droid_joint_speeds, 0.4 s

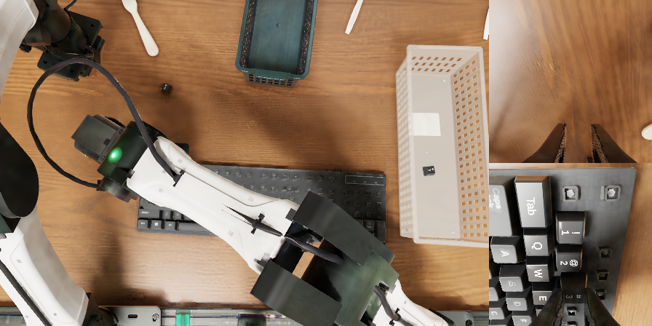R joints 60 133 107 -62 5 -28, 244 132 43, 7 -2 -100, 100 -4 7, 14. L joints 4 128 107 -66 1 -66, 441 287 74, 3 0 -100, 94 -33 3, 19. Camera 133 3 719, 21 2 -98, 1 -100 -2

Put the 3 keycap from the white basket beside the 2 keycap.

[-0.01, 0.04, 0.08, -0.07, -0.01, -0.01, 0.68, 0.00, 0.00, 0.00, 0.00, 0.00, 0.00, 0.66]
